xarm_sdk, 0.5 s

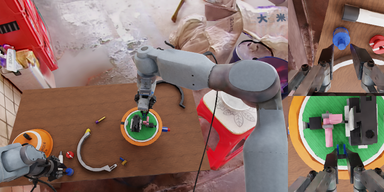R 474 1 561, -28 6 -96, 18 98 1, 13. L 264 355 506, 5 -17 -98, 95 32 0, 24. Camera 103 31 1381, 50 -4 -87, -8 -100 0
right.set_servo_cartesian([474.2, 0.6, 560.7, 179.5, -16.5, 169.6])
right.set_gripper_position(109)
left.set_servo_cartesian([263.7, 355.1, 506.1, -179.8, 10.0, 108.5])
left.set_gripper_position(205)

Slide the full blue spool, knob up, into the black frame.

right.set_servo_cartesian([474.1, 0.6, 560.8, 179.5, -16.6, 169.7])
right.set_gripper_position(0)
left.set_servo_cartesian([264.0, 353.6, 498.1, -179.7, 9.9, 108.5])
left.set_gripper_position(173)
